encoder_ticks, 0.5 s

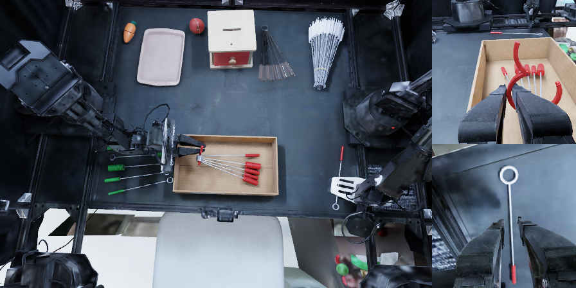R joints 63 -1 43 0 48 -15, -245 -346 40, -1 0 -100, 20 98 0, 13. L joints -38 24 57 -40 -78 6, -139 75 95, 0 -100 -10, -100 0 1, 5. Camera -312 20 831, 25 2 -97, 4 -100 -1
2765,2034,2534,2044,2589,1874,13,1618,2325,2693,1593,1155,2118,5

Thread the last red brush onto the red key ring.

2758,2051,2558,2045,2548,1841,14,1618,2325,2693,1593,1155,2118,0
